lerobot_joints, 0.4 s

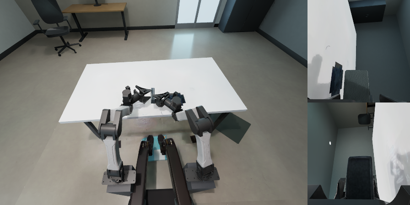R joints 17 123 65 62 -27 96, 486 27 124, 70 71 6, -2 10 -100, 42. L joints -7 119 73 40 40 -82, 517 49 131, 69 -72 -8, 0 -11 99, 74. Camera -120 27 810, 63 0 -78, -3 -100 -2
{"right_j1.pos": 17.5, "right_j2.pos": 123.3, "right_j3.pos": 64.5, "right_j4.pos": 62.4, "right_j5.pos": -27.4, "right_j6.pos": 96.4, "right_grip.pos": 57, "left_j1.pos": -6.6, "left_j2.pos": 119.4, "left_j3.pos": 72.7, "left_j4.pos": 40.5, "left_j5.pos": 39.9, "left_j6.pos": -82.1, "left_grip.pos": 100}

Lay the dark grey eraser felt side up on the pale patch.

{"right_j1.pos": 17.5, "right_j2.pos": 123.3, "right_j3.pos": 64.5, "right_j4.pos": 62.4, "right_j5.pos": -27.4, "right_j6.pos": 96.4, "right_grip.pos": 0, "left_j1.pos": -7.7, "left_j2.pos": 122.5, "left_j3.pos": 77.6, "left_j4.pos": 38.5, "left_j5.pos": 37.8, "left_j6.pos": -82.6, "left_grip.pos": 100}
